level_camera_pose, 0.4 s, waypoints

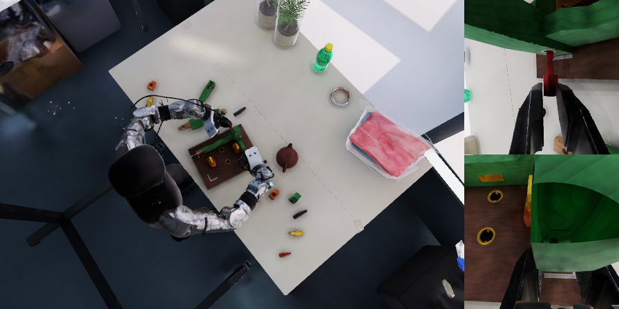R 52 1227 324, -37 61 71, 89 1 45, 26. L -22 1212 449, 77 61 -15, -63 71 -32, 12. Camera 1257, -1 97 26, 100 1 0
R513807331463561571589501545026 L494803362577561485437571468012

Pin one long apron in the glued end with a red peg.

R513807331464561571590501544000 L495803362577562485437571469000
